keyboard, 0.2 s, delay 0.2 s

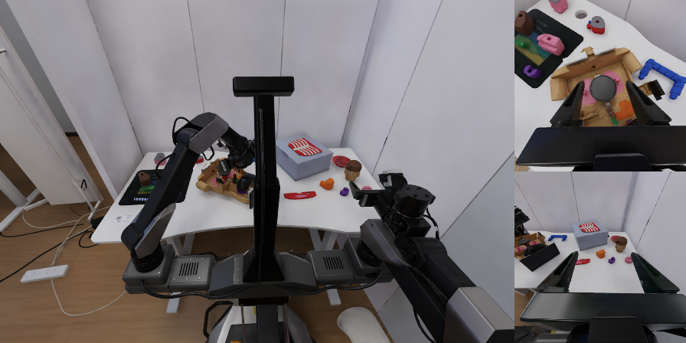R 341 431 507, -4 9 100, 100 0 4, 92. L -141 557 783, -53 58 62, 76 0 65, 70. Camera 673, 0 61 80, 100 0 0

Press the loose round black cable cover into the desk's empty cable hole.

L> x1
